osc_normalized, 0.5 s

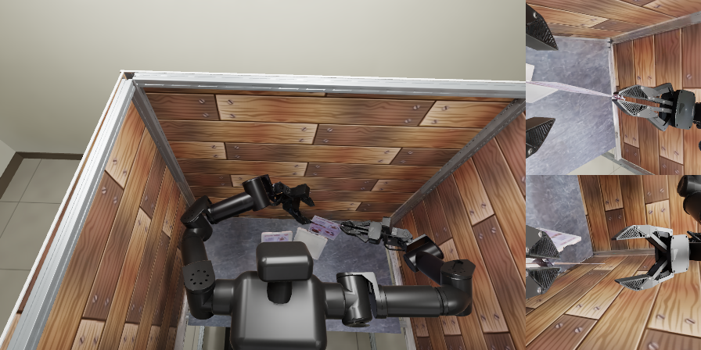R 343 -307 439, 32 87 -37, 94 -35 0, 9. L 390 -166 456, -13 -73 -67, -98 18 0, 79. Camera -107 47 1630, 51 1 -86, 3 -100 1

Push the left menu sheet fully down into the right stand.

[0.000, 0.000, 0.000, 0.000, 0.000, 0.000, 1.00, -0.010, -0.135, -0.122, 0.000, 0.006, -0.001, 0.30]
